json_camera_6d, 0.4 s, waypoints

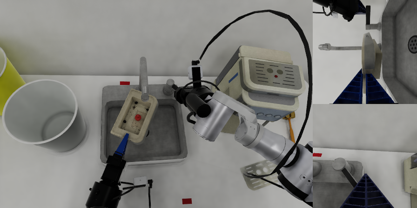R 113 -61 800, -15 -38 91, 99 -8 13, 0. L -96 108 689, 34 -84 42, -9 41 91, 8. Camera 827, 9 -41 -91
{"right": {"position": [0.113, -0.061, 0.800], "rotation": [-0.027, -0.922, -0.387, 0.988, -0.084, 0.131], "gripper": 0.000}, "left": {"position": [-0.096, 0.108, 0.689], "rotation": [0.938, 0.342, -0.063, -0.090, 0.413, 0.906], "gripper": 0.008}}

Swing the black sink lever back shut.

{"right": {"position": [0.090, -0.021, 0.785], "rotation": [-0.067, -0.926, -0.372, 0.978, -0.135, 0.160], "gripper": 0.000}, "left": {"position": [-0.096, 0.109, 0.689], "rotation": [0.938, 0.341, -0.062, -0.090, 0.413, 0.906], "gripper": 0.000}}
